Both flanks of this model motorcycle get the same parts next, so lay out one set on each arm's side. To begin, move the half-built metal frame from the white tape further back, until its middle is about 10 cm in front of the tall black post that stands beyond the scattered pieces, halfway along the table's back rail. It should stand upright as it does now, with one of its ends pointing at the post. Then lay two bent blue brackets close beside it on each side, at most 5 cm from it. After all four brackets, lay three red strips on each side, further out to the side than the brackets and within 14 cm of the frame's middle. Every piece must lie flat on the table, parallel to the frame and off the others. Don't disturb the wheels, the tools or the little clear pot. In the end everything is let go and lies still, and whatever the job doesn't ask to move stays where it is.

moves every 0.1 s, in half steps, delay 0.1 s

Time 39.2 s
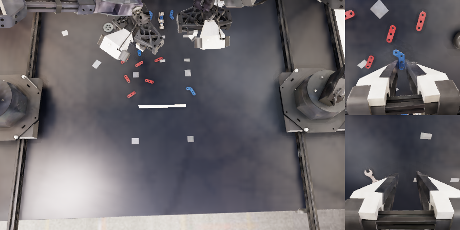C575 R523686357490600500402490482026 L472689361499600498414500551009

R515504431500486497500 L484486551503488497500
R509510431499488499500 L497486552503488497500
R506514425499488496500 L508488555501486499500
R501516408499484496500 L511492564501484499500
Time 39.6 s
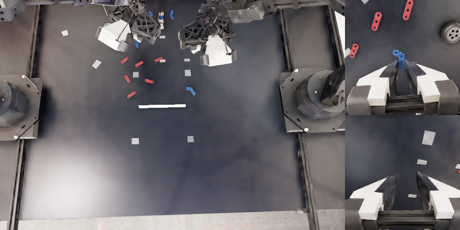C575 R523686346490599499404490474026 L472688368499600498411500546009

R501514428499486496500 L504494551501488499500
R498514433500486497500 L511494550501486499500
R495518431500486497500 L518494551501484499500
R492518422500484497500 L521496552501484499500
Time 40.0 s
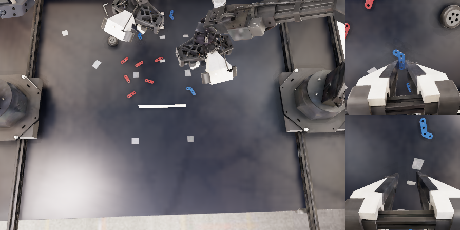C575 R520687334490599498406490466026 L474688375499600498408500540009

R492526422499480496500 L521498554501482499500
R495532433499480496500 L523498550501480499500
R500534448499484493500 L520496544503482497500
R507542466499482493500 L516500537501482499500
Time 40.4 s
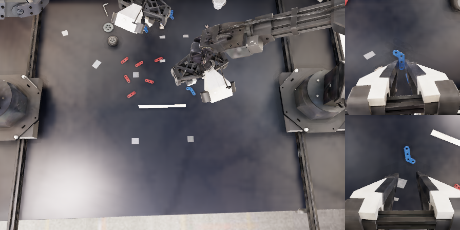C575 R518689325489599497410489458026 L477689380499600498405500532009

R510546482500480494500 L515500536501482499500
R512544492500482494500 L510500531501484499500
R513540490500488494500 L505504526503484497500
R514536492499492493500 L501506521503482497500
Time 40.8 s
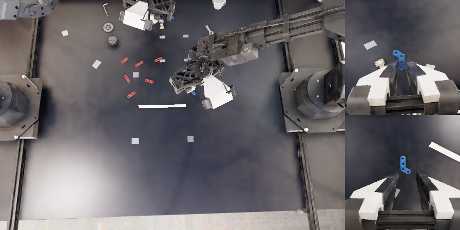C575 R517693324489599497414489449026 L480691383499600498403499525009

R516532491499494493500 L499502520503484497500
R517530492499496493500 L498504516503488497500
R517530492499496493500 L498506518503490497500
R516528493500498494500 L498508516503492497500
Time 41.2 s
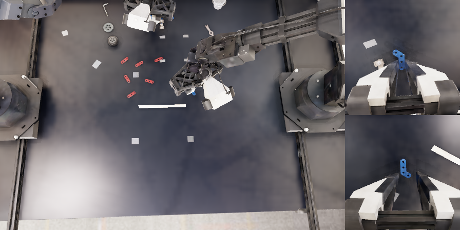C575 R517695324489599496416489448026 L480694383500600499402500519008

R517526492499498493500 L495506513501494499500
R517522492499498493500 L493502513
R516518493500498494500 L491498511
R517520492500498494500 L493496513
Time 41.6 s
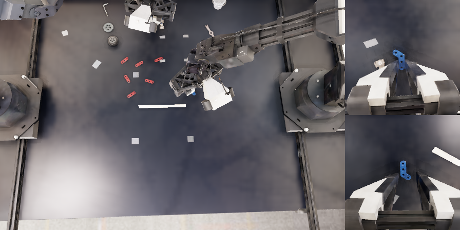C575 R517696324489599496416489447026 L480695383500600499402500518008

R516518493499500493500 L493498513
R517518492499498493500 L493496513
R513512493 L494496511
R511508495 L496496507
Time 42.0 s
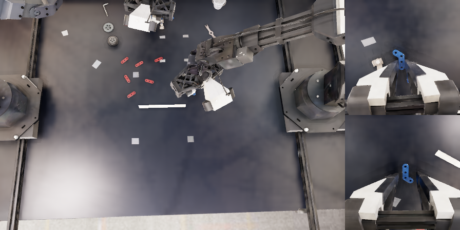C575 R518698323491600496416491447026 L479695385500600499401500517008

R504504496 L500496503
R501504499
L501496501
L501496499
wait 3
R501502499501500499486 L500502500
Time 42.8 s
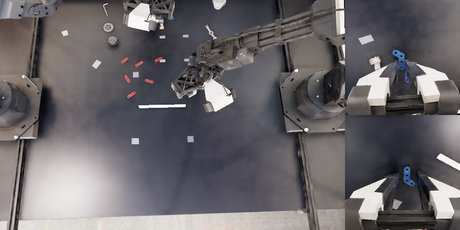C575 R518698323492600496416491447023 L479695385500600499401500516008

R501500501500500500486 L500506497499500501500
R500502500500500500485 L500506497
R503502503501502499492 L499508499
R504504504 L499506499499500501508
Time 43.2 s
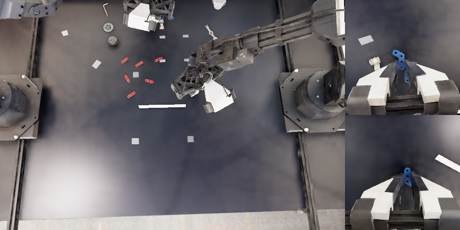C575 R518698322491600496416490446008 L479695385500600499401500516009

R503502503 L500506497499500501508
R503490503 L499506499499500501506
R504478504 L501506499
R503464509499506499500 L501490499
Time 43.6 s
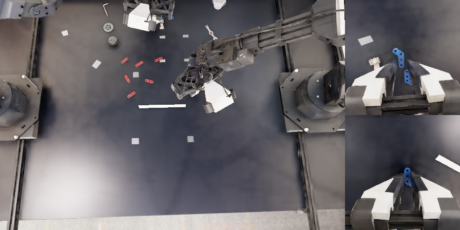C575 R520697322494600496416493446008 L479695385499600499401499516015

R497450514500510503500 L501474499499504501500
R492446538501518504500 L493460481500514500500
R487448562501526507500 L485450464500522497500
R488462580501528507500 L478454441502524496500
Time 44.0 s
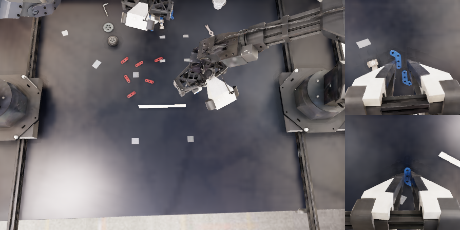C575 R521692326495600496413494452008 L476692383498600498402498521015

R486470585501526507500 L475466427502524496500
R485474575501522507500 L478478427503522497500
R482478572503520506500 L477486423501520499512
R480484572503518506500 L475490422501520499512
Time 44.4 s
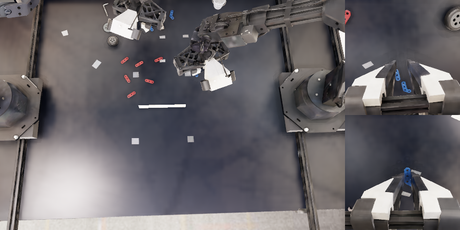C575 R520690339493600497407493464008 L471688370499600498406499533023

R481488576501518504500 L473492419501520499506
R486490558501514504500 L482492443501516499500
R481488559501514504500 L485496440501516499500
R476488562501514504500 L483496433500516500500
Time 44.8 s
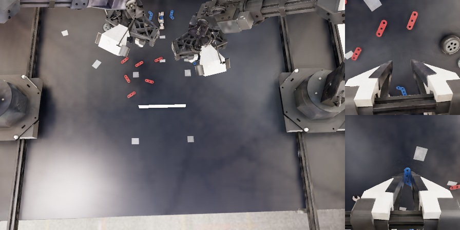C575 R519690346493600498405493471008 L468687360499600499408500540027

R473488573501518504500 L482498417500520500500
R480488557501514504500 L490498437500516500500
R477488557501514504500 L493500438500514500500
R470486561503516506500 L492498430501516499500
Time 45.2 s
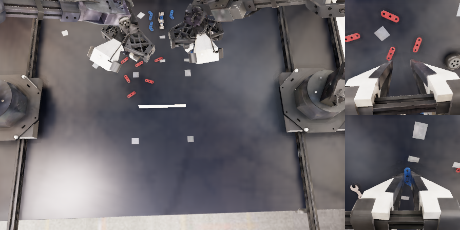C575 R517690355493600498403493478008 L466687349499600499412500548027

R467486570504520504500 L494498415501520499500
R474484557504516504500 L496500435500514500500
R472486557503516503500 L499502438500514500500
R467486564501518504500 L499506432500516500500
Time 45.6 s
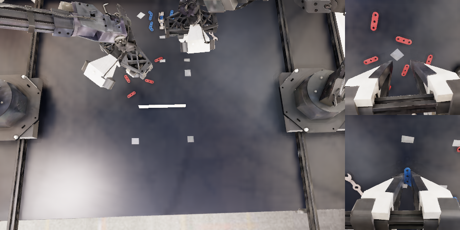C575 R512691363493600499401493487008 L466687337499600499417500556027

R466486568503520506500 L502504424500518500500
R464486573503524506500 L504514422501522501500
R463486568503524506500 L502522432500522503500
R470486556504518504500 L500522450500518500500
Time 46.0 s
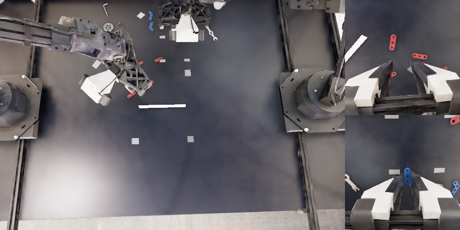C575 R507692371493600500400493497008 L467688326500600499423500564027

R473486550504518504500 L496532473500518503500
R476488547504522504500 L495540486500520503500
R476488545503520506500 L493540493501518504500
R482492536503520506500 L493534496501514504500
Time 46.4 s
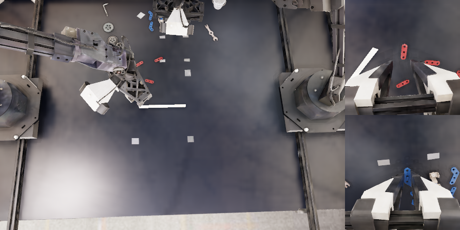C575 R504693376494600501400494506008 L468692323501600499430501571027

R488496528503520506500 L492530494500512506500
R491496522505520506500 L493528496498510504500
R491490520504514507500 L490522495498506504500
R491490517504508507500 L492520494
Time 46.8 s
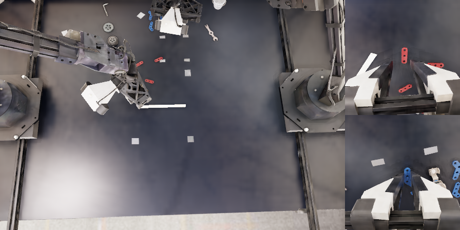C575 R503695378493600502401493515008 L468694323501600499433501574027

R493494515503508506500 L492520494
R495500515503508503500 L490524495
R497498514503508503500 L490520495
R497490514504506504500 L493516496
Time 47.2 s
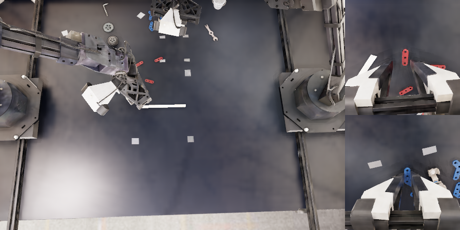C575 R503698378494600502402493517008 L468696323501600499433501574027

R495486513503504506500 L492514494
R497486514501504504500 L493514496
R498484513 L493514496
R497484511 L493512496
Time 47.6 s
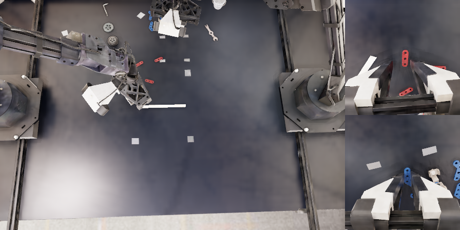C575 R503698378493600502402493518008 L468696323500600499433501574027

R495482513 L494508497
R497486511 L494506497
R497486511 L494504497
R495486510 L494506497
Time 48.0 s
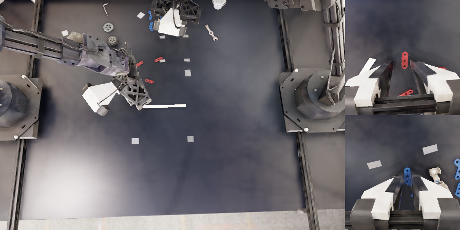C575 R503698379493600502402493519008 L468697323500600499433500574027

R493486504 L494506497
R494486503 L497504497
R496490501 L496506498
R496492501 L496504496
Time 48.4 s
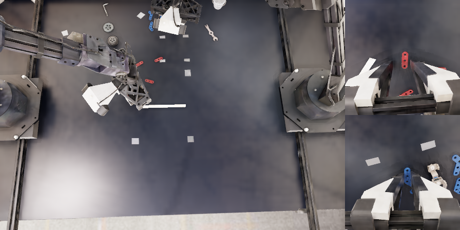C575 R503696380492600502402492519008 L468697323500600499433500574027

R497496500 L496504498
L494506497
L494506497
L494506497
L494506497
L496504498
L496506498
L496504498
R501506499 L496504498
R504512499 L497504497
R504512499500500497500 L496506498
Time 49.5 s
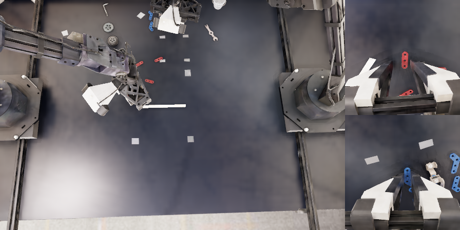C575 R502696380491600503402490519008 L468697323500600499433500574027

R507514496 L494506497
R507514496499500496508 L496504498501502501486
R506514495497498497508 L497502500501502501485
R506514495497498497506 L496502501500500503485
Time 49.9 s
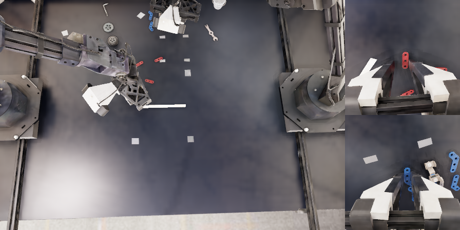C575 R502696380491600503402491520015 L468697322500600499434500575011

R506514495 L496504501500500503492
R506502495497494497500 L497504503
R507492496497490497500 L497504503
R503476492499476499500 L497488503
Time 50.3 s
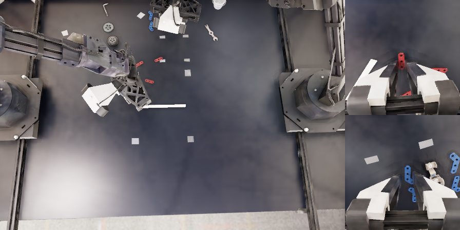C575 R503696380493600502401492515015 L468697322499600499434500575009

R497464489500464500500 L497470503
R489458471501456501500 L490454518500494500500
R484464451500454500500 L488440534502488496500
R486476433500456500511 L474446554502482496500
